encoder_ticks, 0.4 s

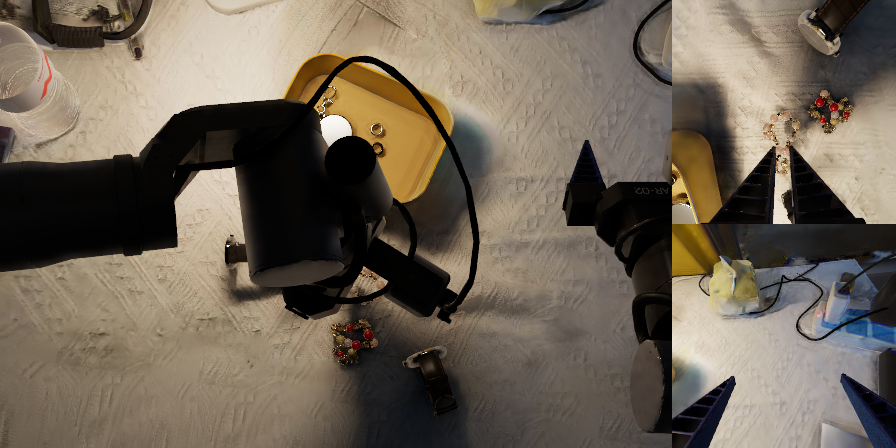R joints 2 -9 1 -120 -13 56 -95, 439 -223 91, 81 11 -58, 14 -99 0, 103. L joints -61 38 -70 -98 68 71 128, 294 32 28, -10 -22 -97, -94 35 2, 16. Camera 184 28 1011, 16 2 -99, 14 -99 0
2072,1951,2056,679,1902,2688,971,103,1355,2484,1249,930,2819,2857,3506,16

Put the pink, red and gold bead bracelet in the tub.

2072,1951,2056,679,1902,2688,971,103,1309,2500,1319,887,2789,2949,3172,0
